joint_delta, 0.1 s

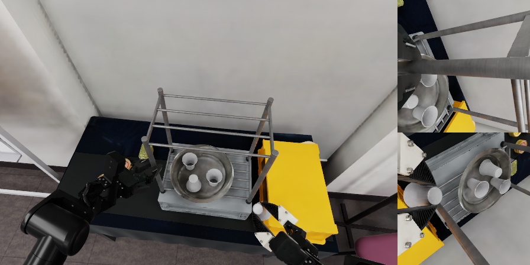R joints -40 -87 86 -146 -43 30 -27, 399 -175 278, 69 32 -65, 69 -57 45, 39. L joints 13 33 0 -126 25 45 -17, 493 192 349, 74 -47 -47, -53 -85 0, 18. Camera 152 3 1051, 57 7 -82, 12 -99 0

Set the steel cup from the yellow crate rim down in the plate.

R474530471474392517458461 L500500500500500500500482
